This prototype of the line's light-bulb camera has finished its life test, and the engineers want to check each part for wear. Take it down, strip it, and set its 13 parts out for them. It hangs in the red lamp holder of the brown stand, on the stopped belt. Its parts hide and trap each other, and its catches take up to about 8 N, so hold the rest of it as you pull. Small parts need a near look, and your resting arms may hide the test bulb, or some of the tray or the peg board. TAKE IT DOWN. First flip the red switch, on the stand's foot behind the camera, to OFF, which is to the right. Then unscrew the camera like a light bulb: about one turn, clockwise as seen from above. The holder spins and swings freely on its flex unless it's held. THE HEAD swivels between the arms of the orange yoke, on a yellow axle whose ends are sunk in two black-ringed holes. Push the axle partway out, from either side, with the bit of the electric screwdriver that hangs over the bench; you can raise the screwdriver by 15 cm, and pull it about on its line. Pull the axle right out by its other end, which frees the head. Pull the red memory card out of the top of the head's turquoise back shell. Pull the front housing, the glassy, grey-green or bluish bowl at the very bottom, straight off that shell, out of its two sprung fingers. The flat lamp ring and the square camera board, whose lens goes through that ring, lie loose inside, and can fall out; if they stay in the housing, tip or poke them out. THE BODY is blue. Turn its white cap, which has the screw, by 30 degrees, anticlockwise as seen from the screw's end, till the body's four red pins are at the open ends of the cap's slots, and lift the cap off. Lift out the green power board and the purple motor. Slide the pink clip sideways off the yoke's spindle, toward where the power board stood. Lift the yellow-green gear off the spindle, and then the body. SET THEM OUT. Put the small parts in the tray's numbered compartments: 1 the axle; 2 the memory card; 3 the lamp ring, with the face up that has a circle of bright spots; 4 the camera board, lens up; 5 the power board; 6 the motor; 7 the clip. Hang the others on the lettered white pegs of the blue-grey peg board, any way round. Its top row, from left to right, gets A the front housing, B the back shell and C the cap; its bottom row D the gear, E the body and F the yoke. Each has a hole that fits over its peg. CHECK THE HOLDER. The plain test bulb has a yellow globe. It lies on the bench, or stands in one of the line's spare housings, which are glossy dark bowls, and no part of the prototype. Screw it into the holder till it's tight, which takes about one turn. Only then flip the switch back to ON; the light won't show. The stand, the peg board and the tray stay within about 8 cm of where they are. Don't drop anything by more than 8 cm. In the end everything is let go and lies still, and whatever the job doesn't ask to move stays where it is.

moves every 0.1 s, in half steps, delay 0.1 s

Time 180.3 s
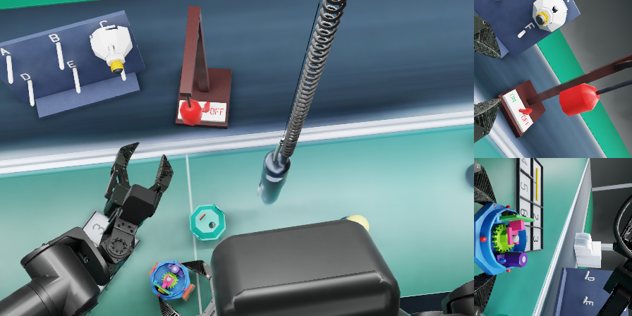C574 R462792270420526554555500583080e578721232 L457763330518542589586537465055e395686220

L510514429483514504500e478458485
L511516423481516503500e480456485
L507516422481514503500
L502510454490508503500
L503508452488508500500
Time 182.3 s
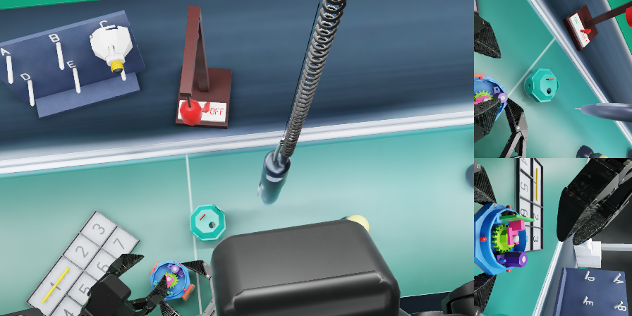C574 R462792270420526554555500583080e578721232 L460770271543569559577507436055e385656219

L496514459499494496500
L499512464501492494500
L501514462499492494500
L500512470501494496500
L499510476501494496500
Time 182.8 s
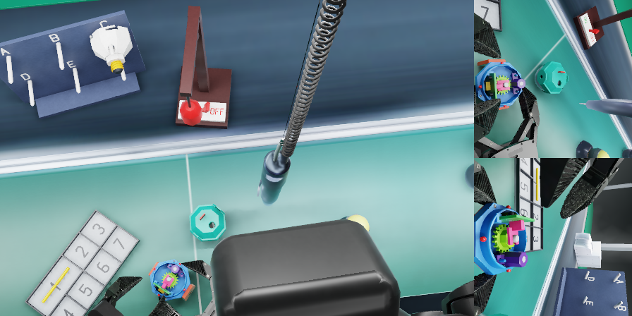C574 R462792270420526554555500583080e578721232 L460773262543567561580502440055e385659216

L499508480
L499508482500496498500
L499506482
L499508480500496498500
L500506486
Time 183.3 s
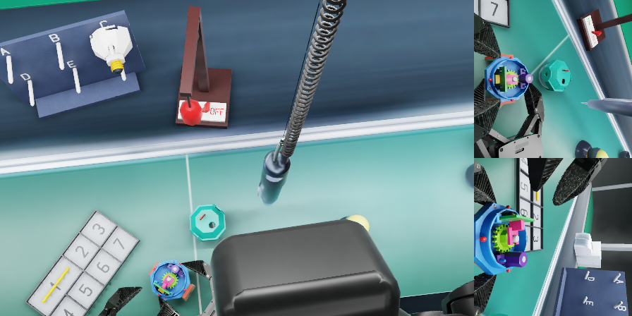C574 R462792270420526554555500583080e578721232 L460774258543565563582501443055e386662214

L499504490
L499500496
L499500496
L499500496
hold
hold
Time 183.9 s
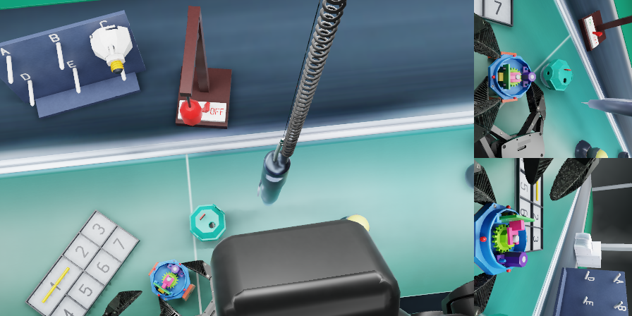C574 R462792270420526554555500583080e578721232 L460775257542565564583500444055e387663213

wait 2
L506518513500498498500
L512534528
L517534537
L517526539
L511514526
